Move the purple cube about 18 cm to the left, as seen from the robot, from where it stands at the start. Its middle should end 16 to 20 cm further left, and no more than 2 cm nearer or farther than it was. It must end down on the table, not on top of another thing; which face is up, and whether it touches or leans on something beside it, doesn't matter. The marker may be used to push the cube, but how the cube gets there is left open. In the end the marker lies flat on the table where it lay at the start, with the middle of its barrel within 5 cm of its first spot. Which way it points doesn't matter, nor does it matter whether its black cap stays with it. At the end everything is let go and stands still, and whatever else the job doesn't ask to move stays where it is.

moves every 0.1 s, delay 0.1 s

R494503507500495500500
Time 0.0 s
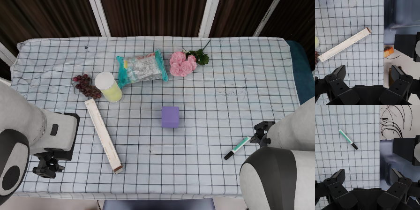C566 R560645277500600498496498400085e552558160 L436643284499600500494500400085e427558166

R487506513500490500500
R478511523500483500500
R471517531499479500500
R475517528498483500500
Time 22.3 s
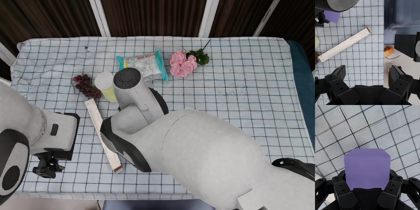C566 R477700323500600500590500456066e530570241 L436643284499600501494500400085e427558166

R472510517500509500490
R475516517500507500490
R479521515500506500490
R481524513499505500490
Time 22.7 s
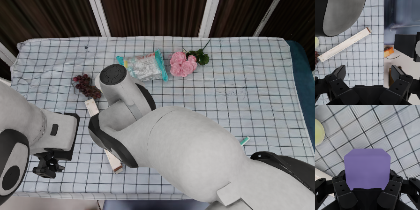C566 R468701326499600500586501449066e525574244 L436643284499600501494500400085e427558166

R484523512499504500490
R489522510
R493520508
R496518506
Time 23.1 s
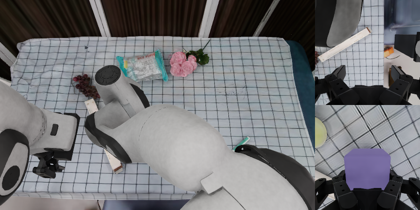C566 R464706328500600499584500446066e523579247 L436643284499600501494500400085e427558166

R497516506
R497515506
R497516506
R496515506
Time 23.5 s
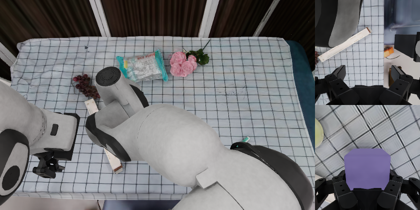C566 R464709328500600498584499445066e522581249 L436643284499600501494500400085e427558166

R496513506
R496510506
R496508507
R496508507
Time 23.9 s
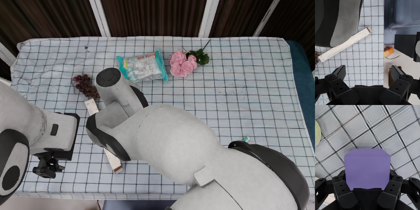C566 R464710328500600498584498445066e521582249 L436643284499600501494500400085e427558166

R497508507
R497508506
R497508506
R497508506
R497508506
R497508506
R497508506
R497508504
R498508502
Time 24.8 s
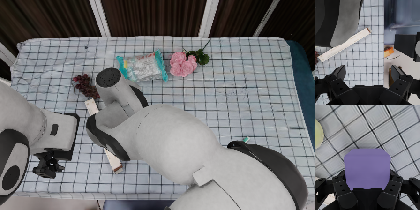C566 R464710329500600499584500445066e521582249 L436643284499600501494500400085e427558166

R499508501
R499508501
R499507501
R499507501
R499508501
R499507501
R499507501
R499507501
R499507500
R500505501500501500519
R501503501500501500519
